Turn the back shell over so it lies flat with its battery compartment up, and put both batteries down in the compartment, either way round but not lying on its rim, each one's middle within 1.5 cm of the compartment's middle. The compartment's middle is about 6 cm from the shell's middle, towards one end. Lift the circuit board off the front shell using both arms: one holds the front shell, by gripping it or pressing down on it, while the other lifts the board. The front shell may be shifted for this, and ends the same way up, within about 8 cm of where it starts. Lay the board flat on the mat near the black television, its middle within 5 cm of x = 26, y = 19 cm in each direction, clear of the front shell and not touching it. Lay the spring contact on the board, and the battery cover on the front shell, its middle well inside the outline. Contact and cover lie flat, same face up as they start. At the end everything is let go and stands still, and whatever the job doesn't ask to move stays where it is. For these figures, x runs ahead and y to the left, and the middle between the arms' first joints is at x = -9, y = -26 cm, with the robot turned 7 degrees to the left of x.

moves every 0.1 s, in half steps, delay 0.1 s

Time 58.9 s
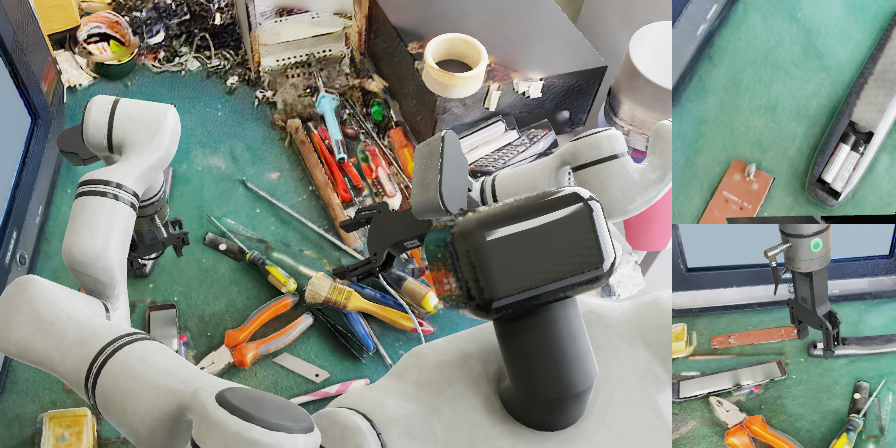C556 R507710378424563513514497599062e623647378 L445732387490598515586501550050e448658323

R539488546498516504500 L537494511504482502500
R551488558499518502500 L553494514504482502500
R532494535499512502500 L533496510502490501500
R532494533499512502500e531496480 L535496511502490501500
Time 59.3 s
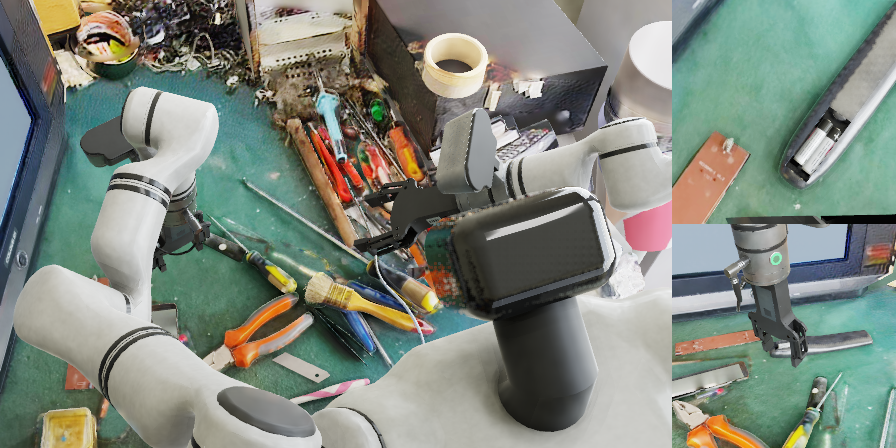C556 R515707387424562520523497597062e630644375 L452731388487598515580501560050e452660326

R541490542498514504500 L542494511504480502500
R549492553499516502500 L553494514504482500500
R549490553499518502500 L550494513504482502500
R548488555501518503500 L547492513504480502500e544510523
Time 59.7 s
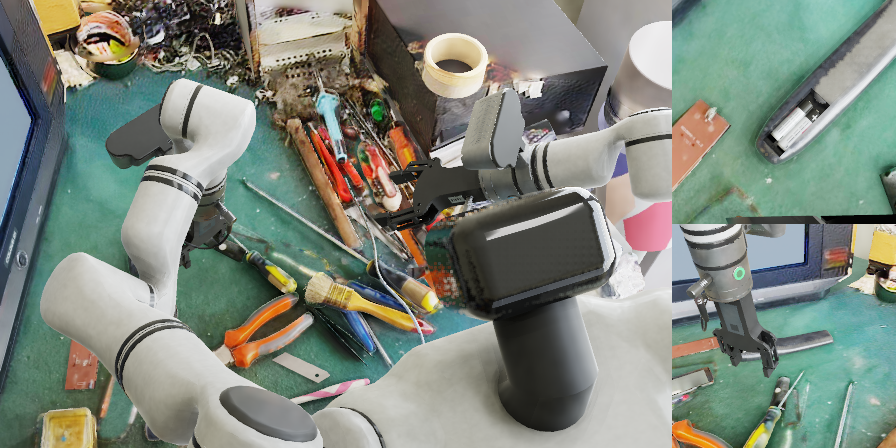C556 R524704398425559529534498594062e638641370 L460730390483597514567501575050e458661330

R549490553499518502500 L550494513504482502500e545510521
R549490553498518504500 L537498508502488501500
R549488553498518504500 L526498507502494501500
R551492554498518504500 L515496506502494501500
